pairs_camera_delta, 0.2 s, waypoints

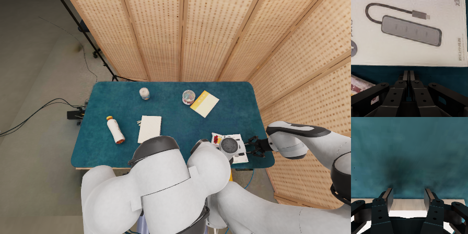R 503 217 803, -44 38 82, 9 92 -38, 45. L 347 232 794, 34 33 88, 10 92 -38, 1. Camera 846, 0 -37 -93

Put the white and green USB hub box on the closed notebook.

R: position x=-15 y=+0 z=+0 rotation rx=+0.0 ry=+0.0 rz=+0.2 grip=+1 | L: position x=+12 y=-1 z=-2 rotation rx=+0.0 ry=+0.4 rz=+0.6 grip=-1
